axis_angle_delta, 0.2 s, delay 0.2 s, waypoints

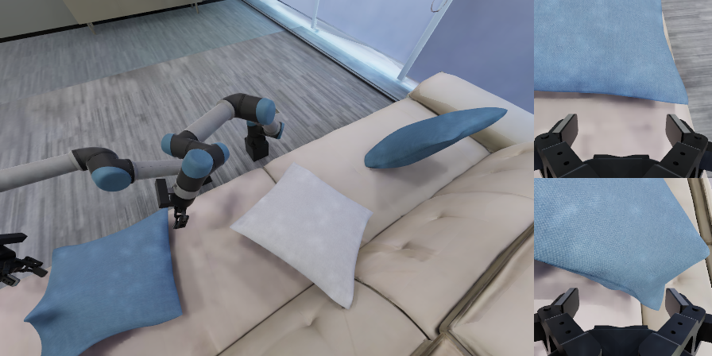R 478 -862 524, 79 52 -32, 39 -4 92, 85. L 542 -369 587, -6 -57 -82, -99 11 0, 85. Camera 932 -208 1243, -46 27 -85, 51 86 0

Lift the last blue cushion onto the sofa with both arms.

right position: 0.0 0.0 0.0; rotation: 0.03 -0.03 1.00 0.4; gripper: 8.5
left position: -0.1 0.0 0.3; rotation: -0.65 -0.58 -0.48 0.6; gripper: 8.5
